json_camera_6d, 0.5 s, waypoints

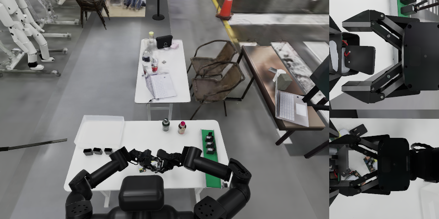R -33 379 1200, -62 39 68, 20 -76 62, 76. L -44 391 1224, 83 46 32, -19 77 -61, 55. Camera 1307, 3 -62 -78
{"right": {"position": [-0.033, 0.379, 1.200], "rotation": [-0.759, -0.522, -0.389, 0.203, -0.757, 0.621], "gripper": 0.076}, "left": {"position": [-0.044, 0.391, 1.224], "rotation": [0.527, -0.444, -0.724, -0.193, 0.767, -0.612], "gripper": 0.055}}

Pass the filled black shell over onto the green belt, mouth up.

{"right": {"position": [-0.035, 0.373, 1.198], "rotation": [-0.761, -0.516, -0.394, 0.202, -0.764, 0.613], "gripper": 0.076}, "left": {"position": [-0.044, 0.391, 1.224], "rotation": [0.528, -0.448, -0.722, -0.185, 0.769, -0.612], "gripper": 0.014}}
